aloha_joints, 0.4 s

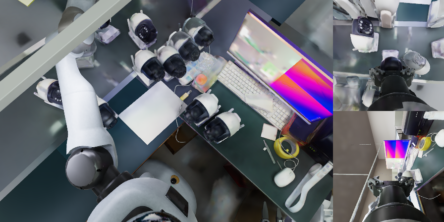R joints -149 30 59 116 123 -20 -51, 294 -275 315, 76 64 7, 5 5 -100, 102. L joints 141 31 -41 -31 -32 -35 57, 429 805 207, 0 19 -98, -100 0 0, 100. Camera 117 67 1182, 19 18 -96, 68 -73 0
[2.457, 0.541, -0.710, -0.539, -0.562, -0.603, 0.990, 0.99, -2.596, 0.521, 1.035, 2.031, 2.147, -0.343, -0.898, 1.00]

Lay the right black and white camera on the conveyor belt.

[2.406, 0.509, -0.753, -0.710, -0.442, -0.458, 0.944, 0.59, -2.597, 0.521, 1.035, 2.031, 2.147, -0.343, -0.898, 1.00]
